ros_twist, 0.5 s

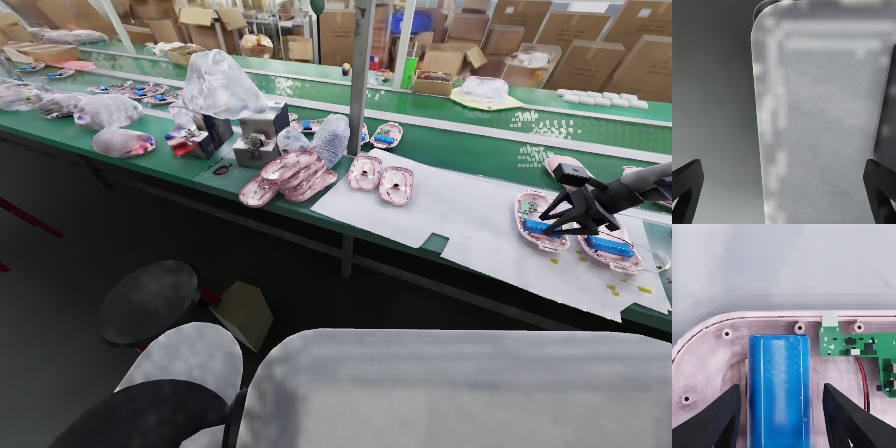R 428 -404 35, 19 45 -87, 93 -37 1, 45. L 146 200 -449, 5 2 -100, -2 -100 -2, 89. Base. Camera 61 62 413, 69 1 -72, 1 -100 0

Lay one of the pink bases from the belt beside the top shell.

right_twist: {linear: {x: 0.016, y: 0.002, z: 0.074}, angular: {x: 0.03, y: 0.03, z: -0.05}}
right_gripper: {position: 0.046}
left_twist: {linear: {x: 0.000, y: 0.000, z: 0.000}, angular: {x: 0.00, y: 0.00, z: 0.00}}
left_gripper: {position: 0.089}
cmd_vel: {linear: {x: 0.000, y: 0.000}, angular: {z: 0.000}}
